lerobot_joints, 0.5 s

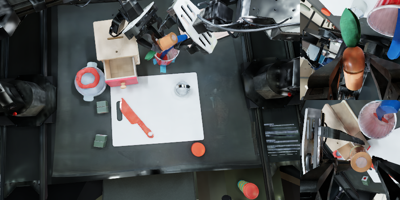R joints -14 -10 18 -9 49 118, 114 -62 240, 24 50 -83, -52 -65 -55, 61. L joints 33 24 -8 -58 73 -113, 110 -41 198, -63 -53 -57, 78 -44 -45, 38. Camera -119 9 706, 13 -1 -99, -7 -100 0
{"right_j1.pos": -13.7, "right_j2.pos": -9.6, "right_j3.pos": 18.1, "right_j4.pos": -9.4, "right_j5.pos": 48.6, "right_j6.pos": 118.1, "right_grip.pos": 96, "left_j1.pos": 32.7, "left_j2.pos": 23.7, "left_j3.pos": -7.6, "left_j4.pos": -58.3, "left_j5.pos": 73.3, "left_j6.pos": -113.2, "left_grip.pos": 60}

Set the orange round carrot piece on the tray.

{"right_j1.pos": -13.6, "right_j2.pos": -8.9, "right_j3.pos": 18.9, "right_j4.pos": -9.5, "right_j5.pos": 48.8, "right_j6.pos": 118.2, "right_grip.pos": 31, "left_j1.pos": 32.7, "left_j2.pos": 23.7, "left_j3.pos": -7.7, "left_j4.pos": -58.3, "left_j5.pos": 73.3, "left_j6.pos": -113.1, "left_grip.pos": 0}
